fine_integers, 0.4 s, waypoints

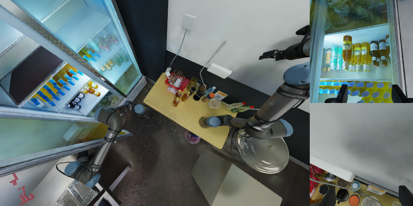R 383 -472 705, 46 2 -89, 3 -100 -1, 88. L -414 830 400, 67 62 -40, -68 73 0, 64. Camera -145 106 1226, 23 14 -96, 19 -98 -9
38327,-47191,70502,-30355,-400,-7421,8758,-41418,83004,39980,-7388,18801,4828,6410

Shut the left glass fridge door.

38327,-47182,70504,-30352,-402,-7421,8760,-39790,82414,39949,-7384,18795,4848,6357
